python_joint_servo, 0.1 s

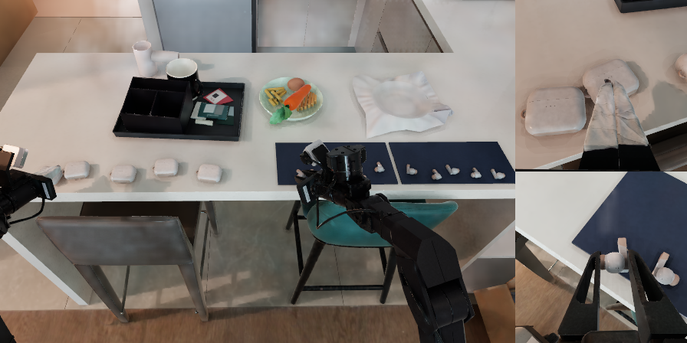R joints 20 134 -100 1 16 -11, 543 -93 49, 67 51 -53, 62 -78 3, 23. L joints 30 132 -82 -17 -40 16, 527 502 63, 90 -26 -34, -25 -97 7, 0. Camera 1 2 749, 62 1 -79, 4 -100 1
right.servo_j([0.341, 2.347, -1.748, 0.012, 0.272, -0.190])
right.gripper.move(0.023)
left.servo_j([0.517, 2.301, -1.437, -0.305, -0.705, 0.284])
left.gripper.move(0.000)

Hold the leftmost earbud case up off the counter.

right.servo_j([0.339, 2.343, -1.749, 0.009, 0.275, -0.194])
right.gripper.move(0.000)
left.servo_j([0.516, 2.302, -1.442, -0.290, -0.705, 0.282])
